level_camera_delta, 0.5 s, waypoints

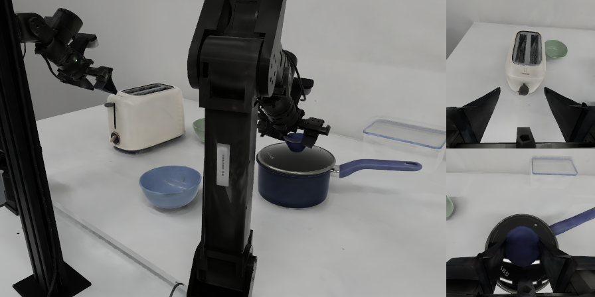R 164 307 785, 41 72 56, 80 1 -60, 57. L -323 240 997, 39 70 59, 84 0 -54, 87. Camera 433, 0 38 92, 100 0 0

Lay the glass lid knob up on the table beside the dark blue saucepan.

R501478498500500499459 L499500500499500499501
